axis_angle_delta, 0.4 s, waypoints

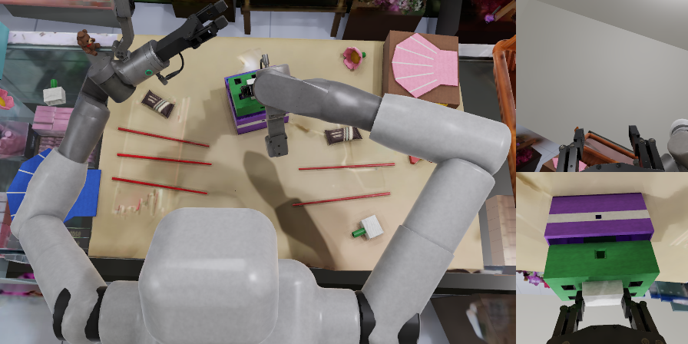R 488 -31 146, 48 14 -87, -28 96 1, 44. L 518 38 361, 30 -85 42, -89 -9 45, 56. Camera 2 -45 1040, 31 1 -95, 2 -100 -1

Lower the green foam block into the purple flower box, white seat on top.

right position: -0.1 0.0 -0.6; rotation: -0.69 -0.31 0.65 0.6; gripper: 3.0
left position: 0.0 0.0 0.0; rotation: 0.04 0.58 0.81 0.2; gripper: 5.6
